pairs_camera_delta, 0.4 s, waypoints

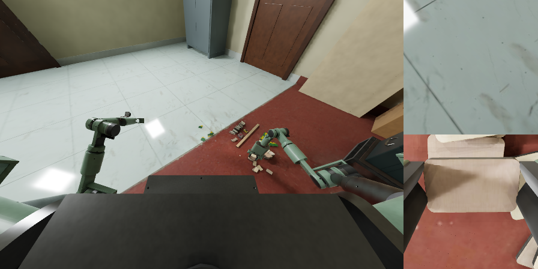R 442 197 976, -1 61 79, 83 45 -34, 46. L -458 -103 801, -1 -18 98, 100 3 2, 75. Base. Camera 941, 1 -61 -79

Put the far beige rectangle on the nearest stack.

R: position x=-3 y=+6 z=+12 grip=-6 | L: position x=+0 y=+0 z=+0 | base forward=+0 left=+0 turn_left=+0.0
